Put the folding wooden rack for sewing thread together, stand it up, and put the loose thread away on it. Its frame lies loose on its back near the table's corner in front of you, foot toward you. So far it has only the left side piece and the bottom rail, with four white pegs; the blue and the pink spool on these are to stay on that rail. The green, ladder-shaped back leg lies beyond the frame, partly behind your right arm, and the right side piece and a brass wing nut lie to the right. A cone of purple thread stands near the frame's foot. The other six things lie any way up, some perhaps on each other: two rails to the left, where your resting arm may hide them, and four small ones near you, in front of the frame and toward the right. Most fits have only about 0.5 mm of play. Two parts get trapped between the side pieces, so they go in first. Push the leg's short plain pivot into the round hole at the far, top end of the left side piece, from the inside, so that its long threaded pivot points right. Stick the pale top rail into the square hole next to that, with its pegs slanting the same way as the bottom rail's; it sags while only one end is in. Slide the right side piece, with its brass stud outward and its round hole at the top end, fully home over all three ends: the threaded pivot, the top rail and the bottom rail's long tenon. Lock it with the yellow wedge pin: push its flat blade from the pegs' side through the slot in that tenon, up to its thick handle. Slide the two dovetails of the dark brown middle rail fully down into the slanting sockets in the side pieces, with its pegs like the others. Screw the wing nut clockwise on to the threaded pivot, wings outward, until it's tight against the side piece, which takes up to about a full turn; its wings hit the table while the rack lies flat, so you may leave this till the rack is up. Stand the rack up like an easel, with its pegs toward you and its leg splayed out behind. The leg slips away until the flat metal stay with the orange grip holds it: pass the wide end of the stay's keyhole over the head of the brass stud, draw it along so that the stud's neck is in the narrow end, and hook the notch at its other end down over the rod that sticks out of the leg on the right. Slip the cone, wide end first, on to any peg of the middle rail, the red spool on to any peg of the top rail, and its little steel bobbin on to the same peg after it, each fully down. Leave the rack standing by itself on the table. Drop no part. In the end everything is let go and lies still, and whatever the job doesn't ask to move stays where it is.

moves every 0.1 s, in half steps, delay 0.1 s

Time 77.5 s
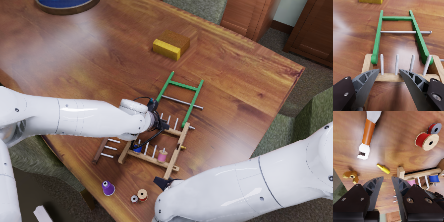C554 R509688313504590544411483542020e565569281 L490695380521582553593500464046e416590311

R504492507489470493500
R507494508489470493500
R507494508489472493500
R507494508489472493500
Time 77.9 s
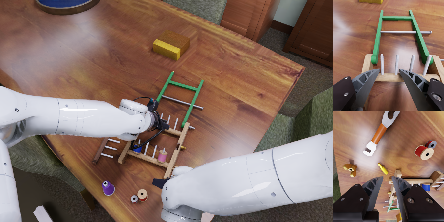C554 R508687312499593536403490523020e566563278 L490695380521582553593500464046e416590311

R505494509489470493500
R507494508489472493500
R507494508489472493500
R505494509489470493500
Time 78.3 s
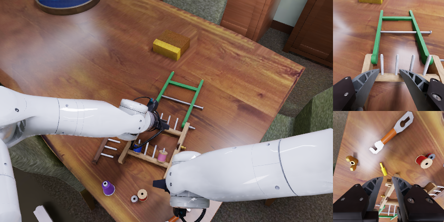C554 R508686312496596527400495504020e567560277 L490695380521582553593500464046e416590311

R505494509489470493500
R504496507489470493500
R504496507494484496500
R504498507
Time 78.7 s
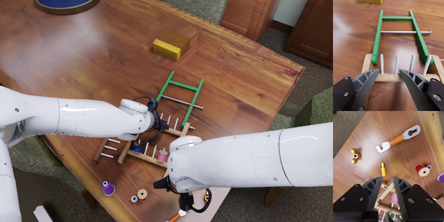C554 R509685312495598517402499482020e566559276 L490695380521582553593500464046e416590311

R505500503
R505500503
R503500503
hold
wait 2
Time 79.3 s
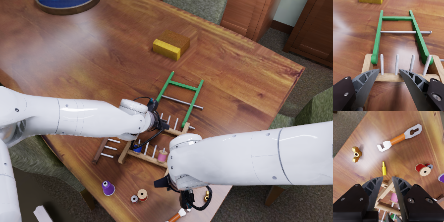C554 R509685313496598517402499480020e566560277 L490695380521582553593500464046e416590311

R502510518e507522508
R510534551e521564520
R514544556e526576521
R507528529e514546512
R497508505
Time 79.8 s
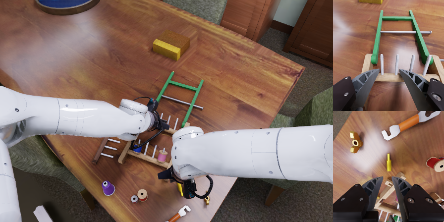C554 R511690321497598518402500480020e568567279 L490695380521582553593500464046e416590311

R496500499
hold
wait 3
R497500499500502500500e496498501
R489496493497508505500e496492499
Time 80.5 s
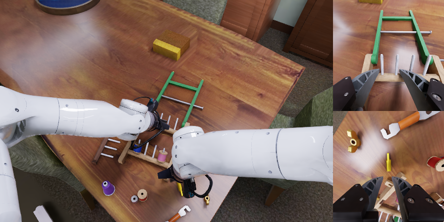C554 R511691321496598517402500480020e569569279 L490695380521582553593500464046e416590311

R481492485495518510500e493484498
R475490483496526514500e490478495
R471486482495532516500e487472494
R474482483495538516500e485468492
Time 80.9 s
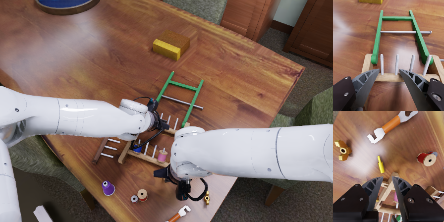C554 R506690318490598515401490496020e568566279 L490695380521582553593500464046e416590311

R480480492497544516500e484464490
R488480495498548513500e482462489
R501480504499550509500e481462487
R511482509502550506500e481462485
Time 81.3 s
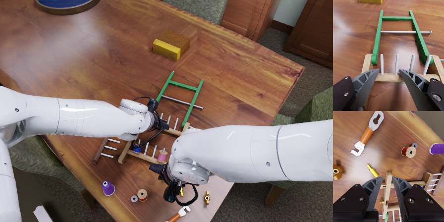C554 R502686317483597517407479530020e565559277 L490695380521582553593500464046e416590311

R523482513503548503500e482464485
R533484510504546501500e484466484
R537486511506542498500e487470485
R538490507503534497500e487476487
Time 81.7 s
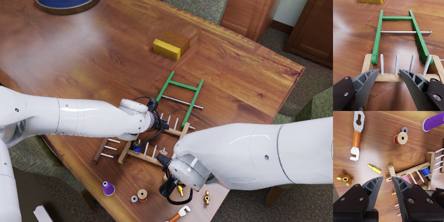C554 R505682319487596523421475557020e562553274 L490695380521582553593500464046e416590311

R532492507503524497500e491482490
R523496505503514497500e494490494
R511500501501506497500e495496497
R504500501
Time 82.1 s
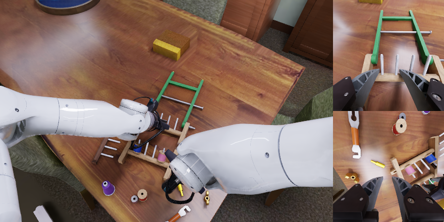C554 R511681320493596527433475570020e560550272 L490695380521582553593500464046e416590311

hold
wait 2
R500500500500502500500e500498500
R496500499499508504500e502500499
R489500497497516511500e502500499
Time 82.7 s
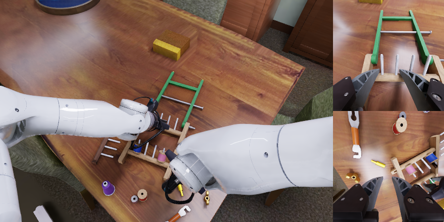C554 R511681320493596527434475571020e560549272 L490695380521582553593500464046e416590311

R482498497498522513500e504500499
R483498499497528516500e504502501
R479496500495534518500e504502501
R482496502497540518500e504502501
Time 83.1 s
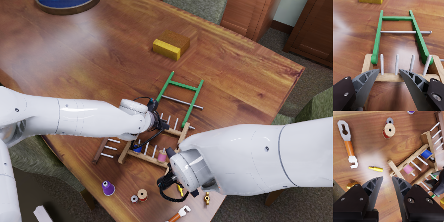C554 R508680319488596527451471582020e560549272 L490695380521582553593500464046e416590311

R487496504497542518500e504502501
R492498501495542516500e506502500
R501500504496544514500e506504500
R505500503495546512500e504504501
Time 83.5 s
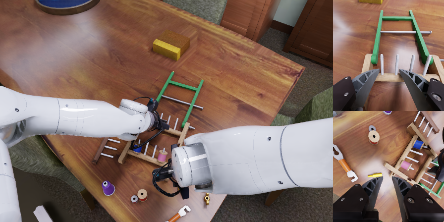C554 R506680320485595528479469593020e561550272 L490695380521582553593500464046e416590311

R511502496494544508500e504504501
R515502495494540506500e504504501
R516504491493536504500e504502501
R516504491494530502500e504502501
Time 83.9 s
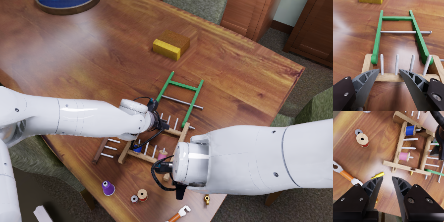C554 R508680320489595529515473595020e562550272 L490695380521582553593500464046e416590311

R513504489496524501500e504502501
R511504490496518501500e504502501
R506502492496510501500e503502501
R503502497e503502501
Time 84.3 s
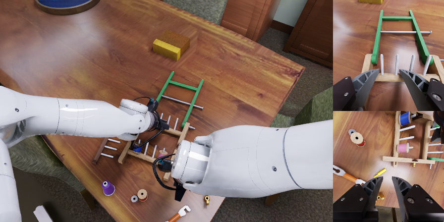C554 R511681318493596527530476592020e562550272 L490695380521582553593500464046e416590311

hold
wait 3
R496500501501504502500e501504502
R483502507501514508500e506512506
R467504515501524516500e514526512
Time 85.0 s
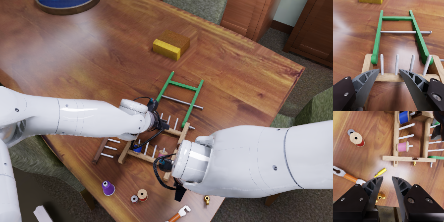C554 R512681318493596527532476592020e563551272 L490695380521582553593500464046e416590311

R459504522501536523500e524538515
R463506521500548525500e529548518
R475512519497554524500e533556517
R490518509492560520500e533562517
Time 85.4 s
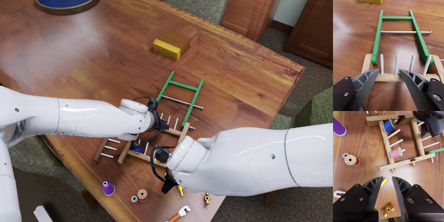C554 R505682323487594531563483576020e567559276 L490695380521582553593500464046e416590311

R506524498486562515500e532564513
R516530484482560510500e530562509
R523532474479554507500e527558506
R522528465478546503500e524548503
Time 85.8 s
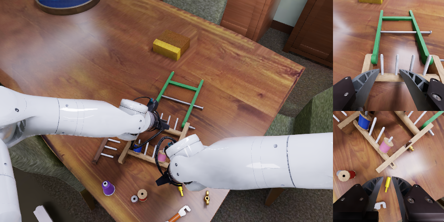C554 R508688321492596526590496543020e574571278 L490695380521582553593500464046e416590311

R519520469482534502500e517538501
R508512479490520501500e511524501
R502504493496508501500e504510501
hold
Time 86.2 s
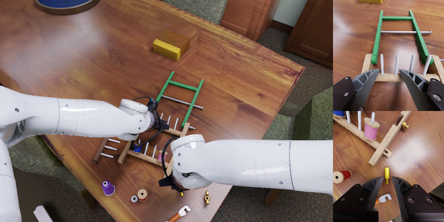C554 R512691316496598517597500523020e577578278 L490695380521582553593500464046e416590311

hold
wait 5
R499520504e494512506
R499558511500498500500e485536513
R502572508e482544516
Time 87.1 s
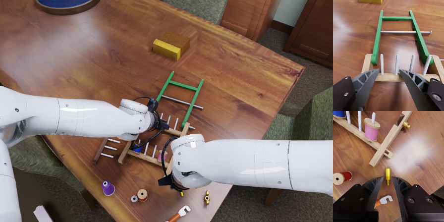C554 R511692317495598517597501523020e577578278 L490695380521582553593500464046e416590311

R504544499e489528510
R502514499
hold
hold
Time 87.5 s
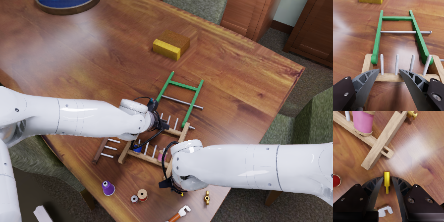C554 R511701318495598517597501523020e575584280 L490695380521582553593500464046e416590311

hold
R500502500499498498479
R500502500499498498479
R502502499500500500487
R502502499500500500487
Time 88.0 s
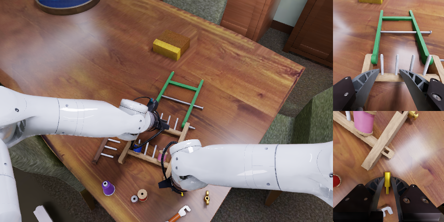C554 R511701318496599517597500524013e574584280 L490695380521582553593500464046e416590311

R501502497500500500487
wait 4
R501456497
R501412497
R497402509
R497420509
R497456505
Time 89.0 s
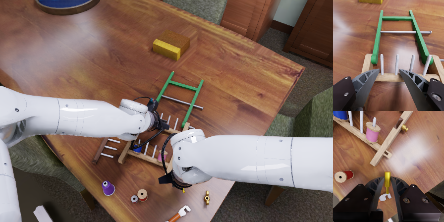C554 R512688317496599516597500524013e577576278 L490695380521582553593500464046e416590311

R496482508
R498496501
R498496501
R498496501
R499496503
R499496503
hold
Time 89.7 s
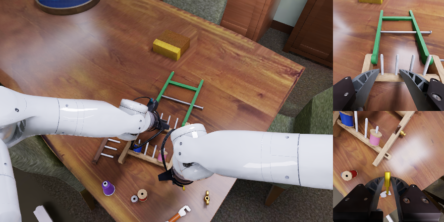C554 R512684317496599517597500524013e577573277 L490695380521582553593500464046e416590311

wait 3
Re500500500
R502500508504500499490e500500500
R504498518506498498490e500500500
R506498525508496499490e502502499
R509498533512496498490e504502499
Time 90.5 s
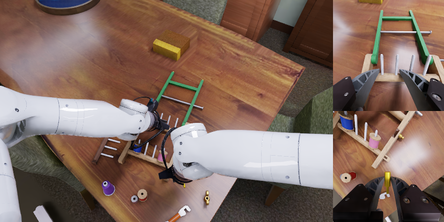C554 R512683320496598519597499525013e577573277 L490695380521582553593500464046e416590311

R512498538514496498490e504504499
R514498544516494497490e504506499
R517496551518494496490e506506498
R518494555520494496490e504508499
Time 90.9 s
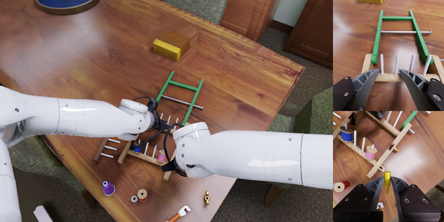C554 R514682329497595530596494529013e578574276 L490695380521582553593500464046e416590311

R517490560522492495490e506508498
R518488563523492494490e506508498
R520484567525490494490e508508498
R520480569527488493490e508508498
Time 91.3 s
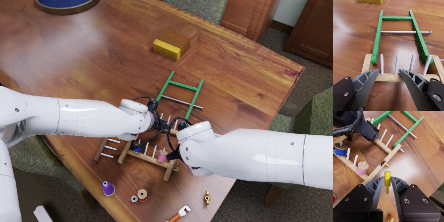C554 R518678343498589546593485533013e580575276 L490695380521582553593500464046e416590311

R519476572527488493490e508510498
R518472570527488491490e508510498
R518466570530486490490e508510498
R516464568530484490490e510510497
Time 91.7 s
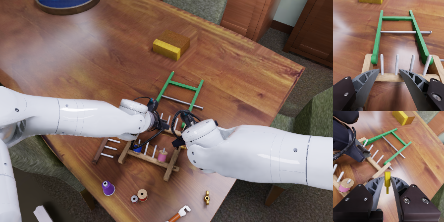C554 R521673356498579562589473537013e581576275 L490695380521582553593500464046e416590311

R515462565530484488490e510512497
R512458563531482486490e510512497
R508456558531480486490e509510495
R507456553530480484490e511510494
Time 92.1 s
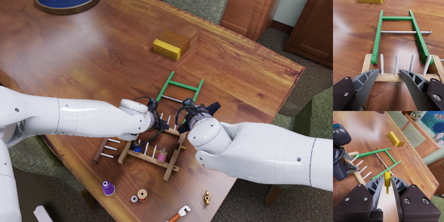C554 R523663371495562578581456539013e583578274 L490695380521582553593500464046e416590311

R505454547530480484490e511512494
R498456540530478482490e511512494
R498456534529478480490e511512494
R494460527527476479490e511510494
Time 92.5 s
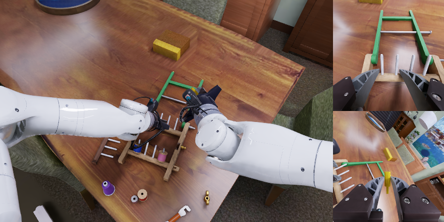C554 R523650383488540591566435538013e585580273 L490695380521582553593500464046e416590311

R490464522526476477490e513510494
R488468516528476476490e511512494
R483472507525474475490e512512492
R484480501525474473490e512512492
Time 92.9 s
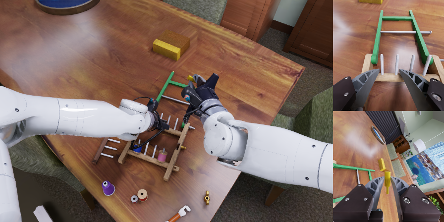C554 R520640387476523594546417532013e588582272 L490695380521582553593500464046e416590311

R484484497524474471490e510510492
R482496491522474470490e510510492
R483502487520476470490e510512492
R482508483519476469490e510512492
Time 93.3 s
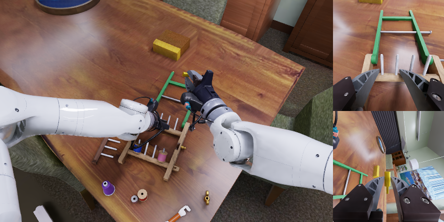C554 R516635387461513591521405522013e590584270 L490695380521582553593500464046e416590311

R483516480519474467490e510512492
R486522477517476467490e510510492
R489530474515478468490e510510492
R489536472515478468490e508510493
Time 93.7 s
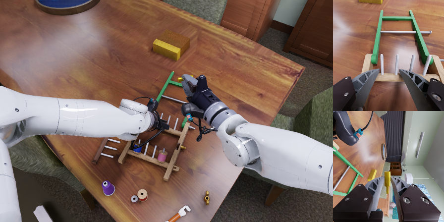C554 R512637383450511586498401511013e592585269 L490695380521582553593500464046e416590311

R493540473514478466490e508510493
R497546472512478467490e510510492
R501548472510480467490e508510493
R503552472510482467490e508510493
